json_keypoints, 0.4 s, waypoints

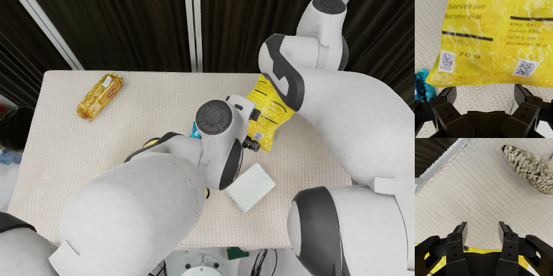R 735 -230 97, -1 -2 -100, -62 -78 2, 45. L 555 -75 88, 25 -23 -94, -45 -89 9, 82. Camera 252 -5 849, 37 2 -93, 8 -100 0
{"right": {"points": [735.6, -227.3, 216.7, 754.8, -204.6, 96.0, 714.6, -255.2, 97.4]}, "left": {"points": [524.8, -48.1, 201.3, 532.4, -120.7, 93.2, 577.9, -30.0, 83.6]}}

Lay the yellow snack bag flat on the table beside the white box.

{"right": {"points": [692.3, -251.0, 220.0, 709.1, -224.2, 99.8, 673.4, -278.4, 100.2]}, "left": {"points": [482.5, -94.8, 207.3, 498.5, -167.1, 100.0, 538.3, -73.4, 91.4]}}
